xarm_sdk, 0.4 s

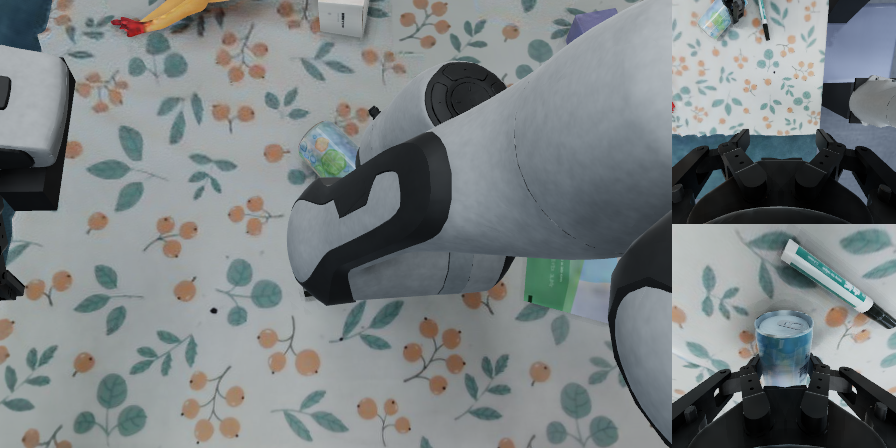R 483 -20 35, 25 20 -95, -66 75 -2, 53. L 322 255 295, -1 -1 -100, -100 0 1, 85. Camera 82 17 860, 40 0 -92, -1 -100 0
right.set_servo_cartesian([483.3, -20.1, 35.4, -178.7, 18.7, -138.2])
right.set_gripper_position(528)
left.set_servo_cartesian([322.4, 254.6, 295.1, 179.2, -0.4, -89.9])
left.set_gripper_position(849)

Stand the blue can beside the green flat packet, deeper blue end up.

right.set_servo_cartesian([481.5, -44.8, 84.9, -169.2, 5.9, -131.1])
right.set_gripper_position(525)
